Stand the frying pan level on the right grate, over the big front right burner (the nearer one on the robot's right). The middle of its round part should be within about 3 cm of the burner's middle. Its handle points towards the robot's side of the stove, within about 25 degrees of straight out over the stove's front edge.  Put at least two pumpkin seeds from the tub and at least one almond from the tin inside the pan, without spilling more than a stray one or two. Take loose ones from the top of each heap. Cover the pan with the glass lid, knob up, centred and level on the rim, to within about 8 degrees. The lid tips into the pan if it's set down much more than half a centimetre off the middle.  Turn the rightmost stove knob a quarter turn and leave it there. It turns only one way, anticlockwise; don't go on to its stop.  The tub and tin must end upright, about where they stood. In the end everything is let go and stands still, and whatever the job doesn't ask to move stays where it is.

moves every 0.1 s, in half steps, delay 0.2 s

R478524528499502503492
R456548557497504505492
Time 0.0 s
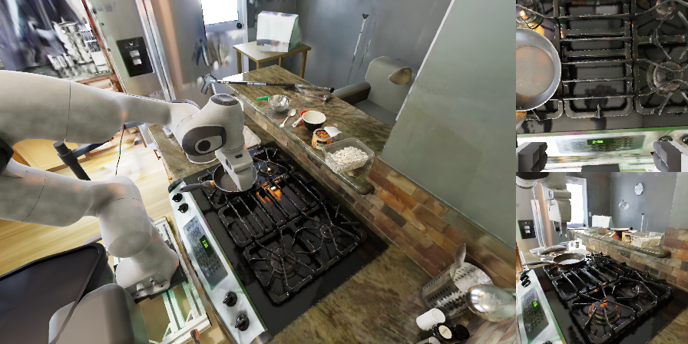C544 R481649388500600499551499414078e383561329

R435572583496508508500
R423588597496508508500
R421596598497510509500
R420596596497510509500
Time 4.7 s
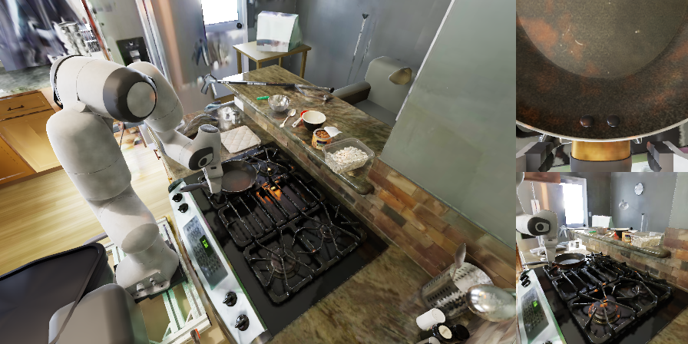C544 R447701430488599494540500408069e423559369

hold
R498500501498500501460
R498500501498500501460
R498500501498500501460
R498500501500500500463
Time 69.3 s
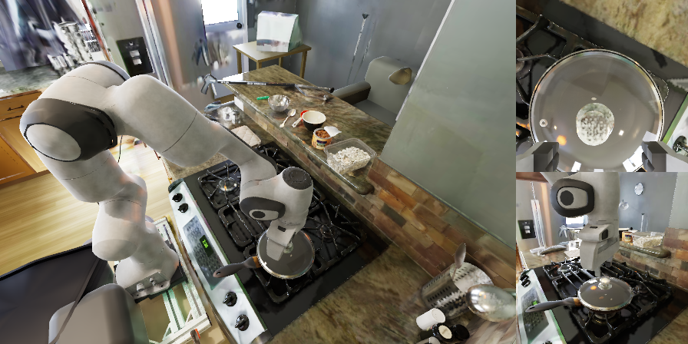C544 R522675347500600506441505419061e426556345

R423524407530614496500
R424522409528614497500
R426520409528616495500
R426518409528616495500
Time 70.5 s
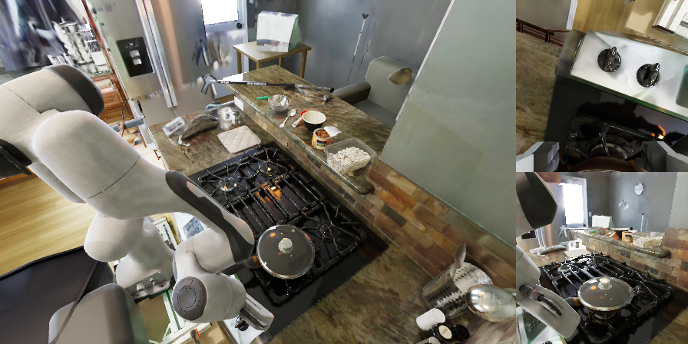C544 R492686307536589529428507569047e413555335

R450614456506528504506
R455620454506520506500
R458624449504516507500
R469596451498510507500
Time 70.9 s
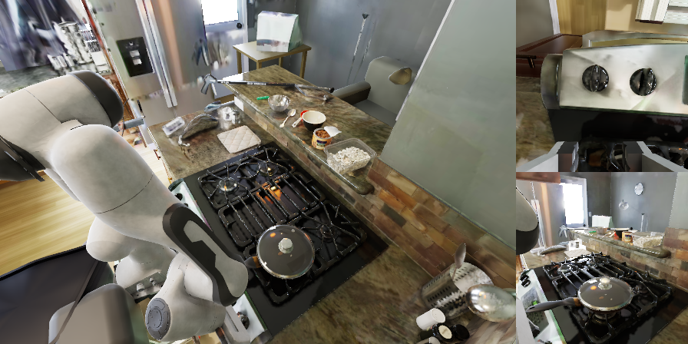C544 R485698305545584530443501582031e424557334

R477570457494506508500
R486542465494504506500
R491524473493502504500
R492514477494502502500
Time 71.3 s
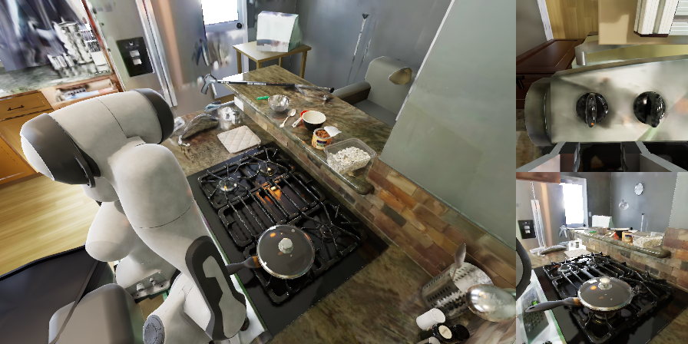C544 R482708301544585530446498584030e440561335

R490512482494502502500
R489512485
R490510489
R494506494
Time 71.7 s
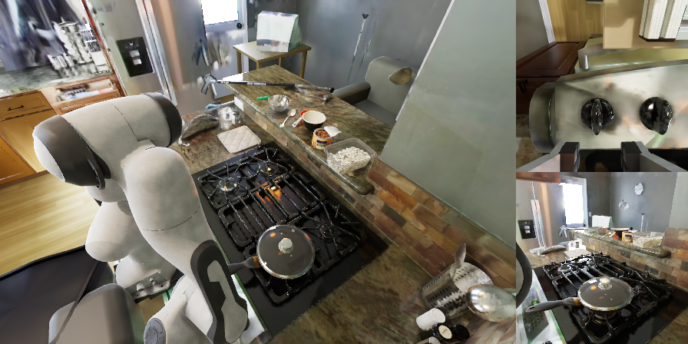C544 R482709300544585529446499584030e443563335

R499502498
R502500499
hold
hold
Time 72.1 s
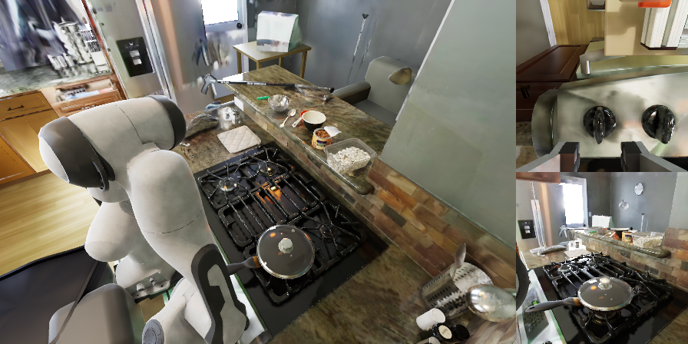C544 R481710298543586528446500584030e445563335

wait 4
R508518506
R518536511
R525550513
R527560512
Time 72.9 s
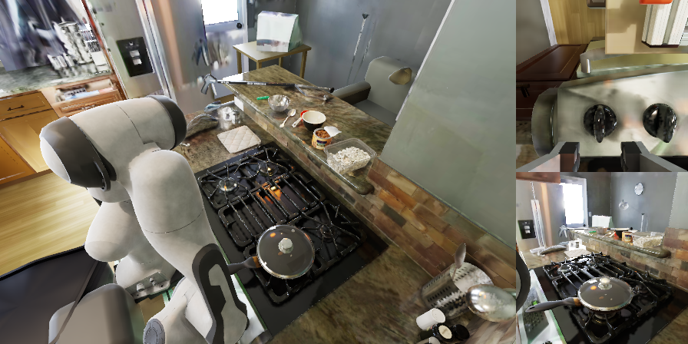C544 R482711299544586527447500585030e447564335

R524558509
R521552506
R518546503
R518540503
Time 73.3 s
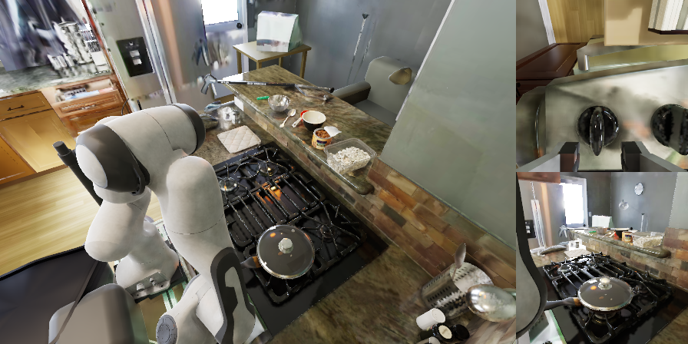C544 R486718302543586527447500585030e455569337

R513528500
R508518497
R504508494
R504504494
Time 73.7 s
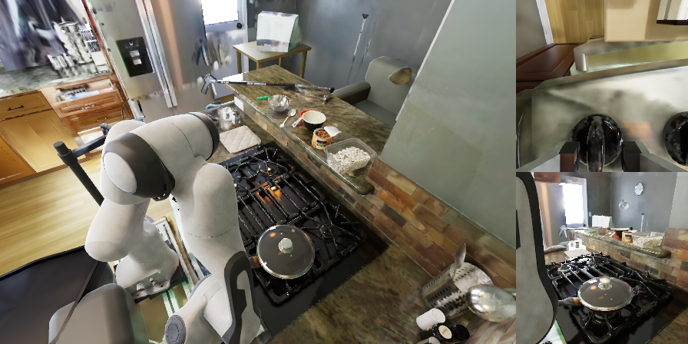C544 R487722303542587527447499585030e461573337

R503500495
hold
hold
R501500502500500500495
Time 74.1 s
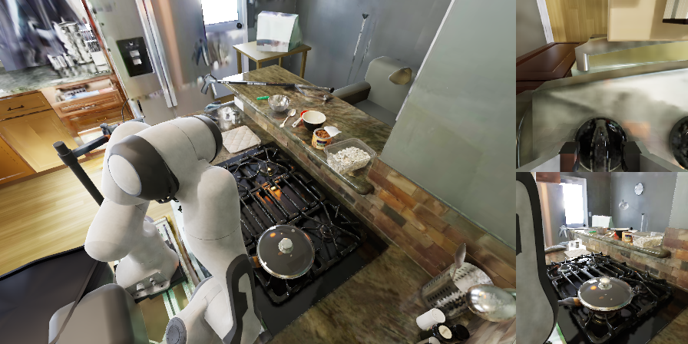C544 R488723302543586527447500584030e462574337

R501500502500500500495
R499500503500500500495
R499500503500500500495
R498500501500500500495
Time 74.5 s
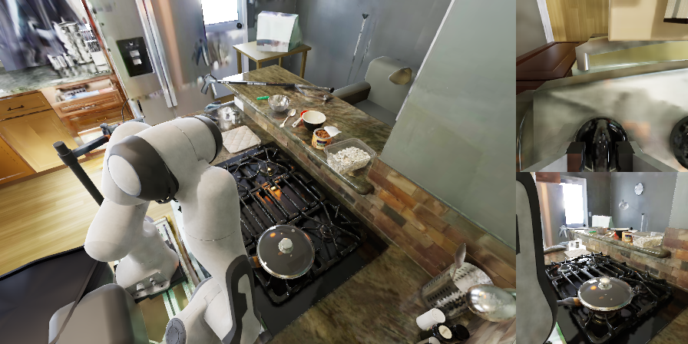C544 R488723302543586528447500584023e462574337

R498500501500500500495
R497496503500500500495
R497496503500500500495
R500500500500500500495
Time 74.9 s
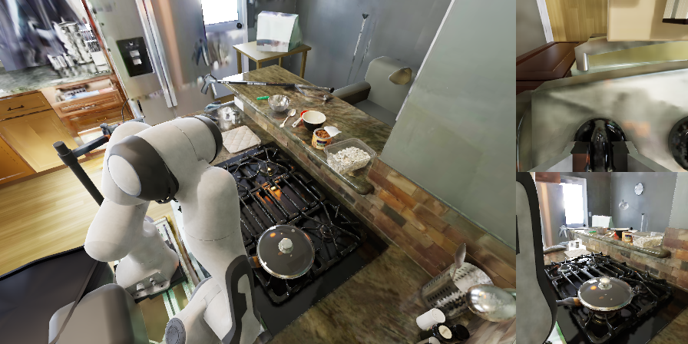C544 R488723302543586528447500584012e462574337

R500500500500500500495
R500498500500500500495
R498496501500500500508
R498494501
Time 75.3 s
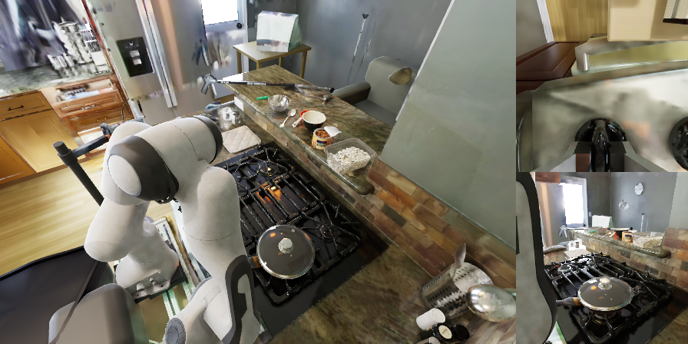C544 R488723302543586528446500584012e462574337

R498494501
R498494501489480493500
R498494501479458486500
R498494501465430478500
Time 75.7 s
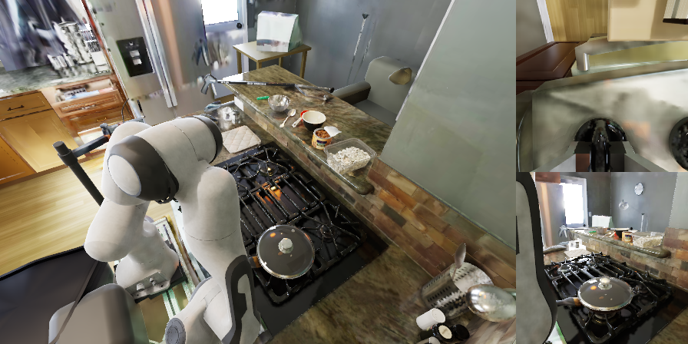C544 R488723302543586528445501583012e462574337

R498494501455410471500
R496494501447396467500
R496494501444390466500
R496494501442388464500
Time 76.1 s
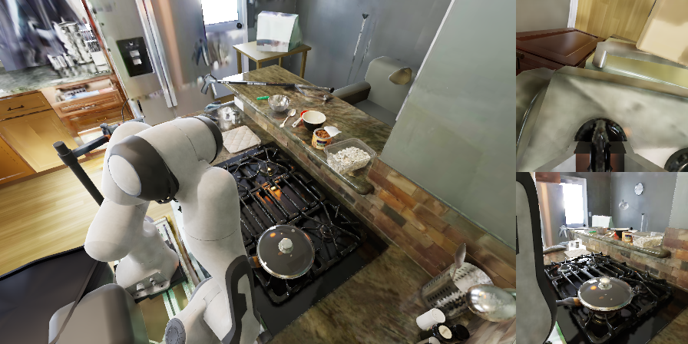C544 R488723302544586528421521558012e462574337

R496496501442386464500
R494496502448398469500
R494496502453410471500
R494496502466434480500
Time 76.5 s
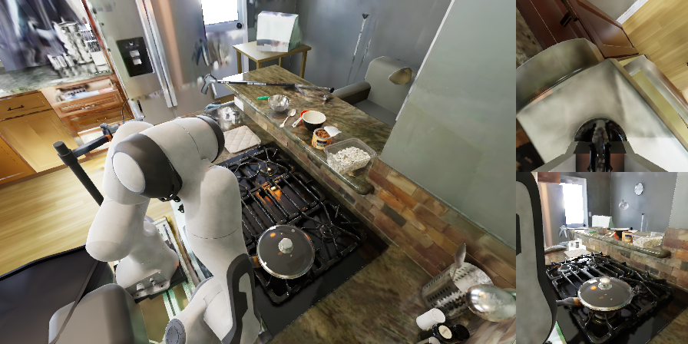C544 R488723302544586528411546497012e463575339

R494496502474452485500
R492496503485472492500
R492496503492486496500
R492496503496494499500
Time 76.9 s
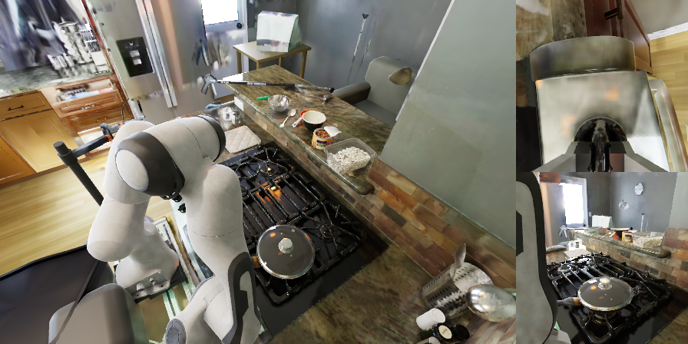C544 R488723302544586528426552458012e464575340

R492496503
R492496503
R492496503
R492496503
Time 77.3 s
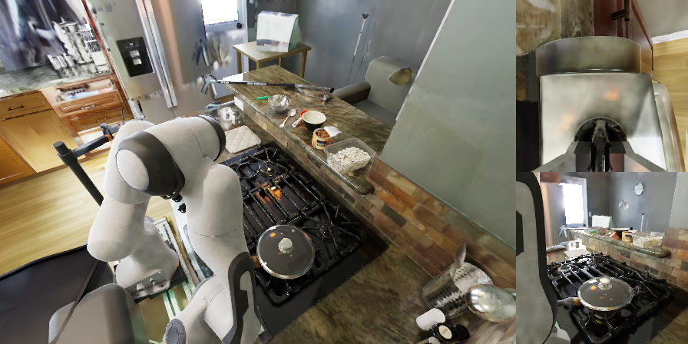C544 R488723302544586528427552455012e464575340

R492496503
R492496503500500500532
R492496503500500500532
R497496503502500499519
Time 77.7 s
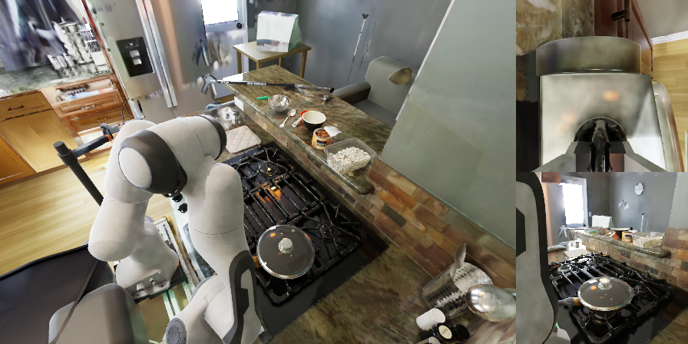C544 R488723302543586527427551454024e464575341

R506496504
R510496505
R509496503
R508498504
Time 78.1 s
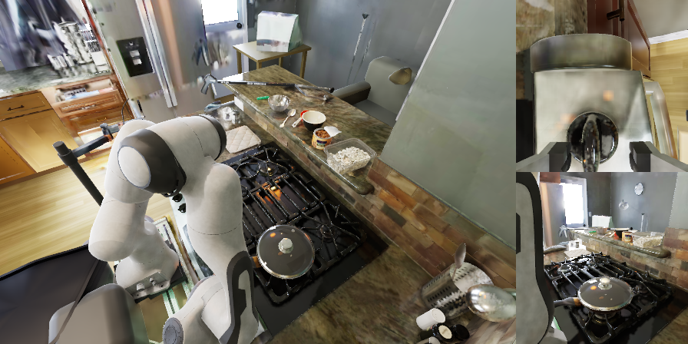C544 R486723302543586527427551455043e464575341

R505500503
hold
hold
R485472488
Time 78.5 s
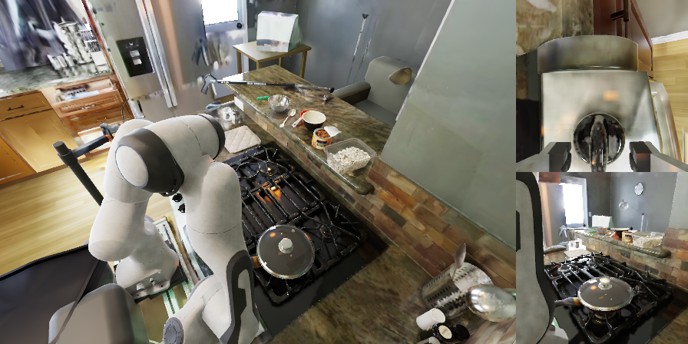C544 R487722302544586527427552455043e463574341

R469442477
R456412468
R446392465
R460414482499506498500
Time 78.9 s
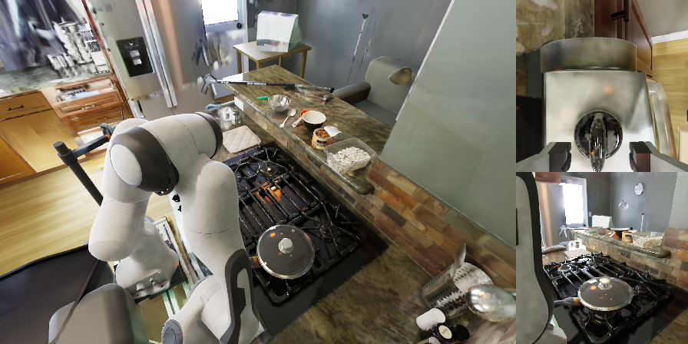C544 R485720301542586529428551453043e460572340

R477442499501506496500
R489470510
R492490509
R492498503
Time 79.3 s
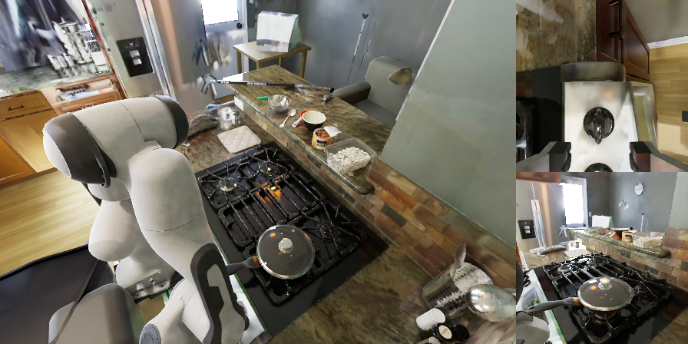C544 R481708297545585528429553454043e445563336

R493500498500502506500
R496500499
hold
hold
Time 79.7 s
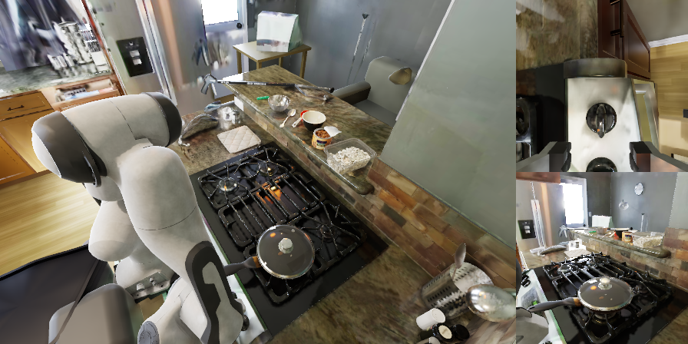C544 R480708297544585528428552455043e442562336

hold
hold
hold
hold
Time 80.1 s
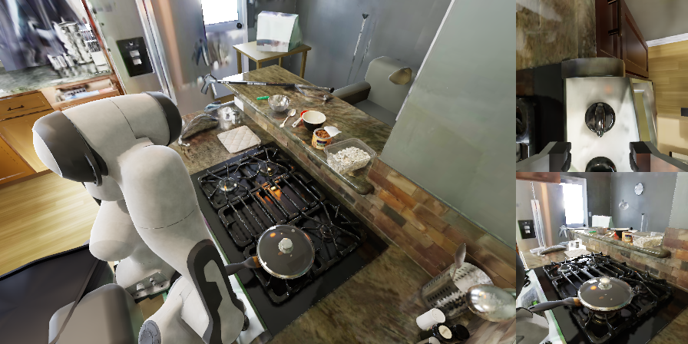C544 R480708297543586528427551455043e442562336

hold
hold
hold
hold
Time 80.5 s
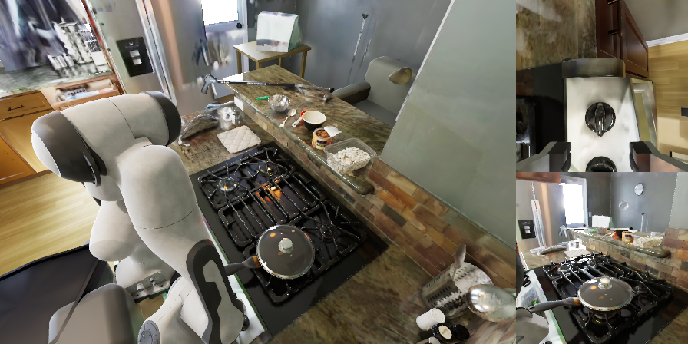C544 R480707297543586528427551455043e442562336

hold
hold
hold
hold
